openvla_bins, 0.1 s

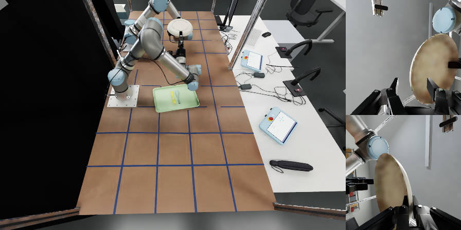R 59 -613 1027, -1 -98 -20, 3 20 -98, 10. L 53 -772 1135, 3 12 -99, 3 99 13, 58. Camera 988, 1 -50 -87

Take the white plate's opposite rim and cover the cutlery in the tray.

128 129 126 128 128 128 0 128 128 131 128 129 128 254
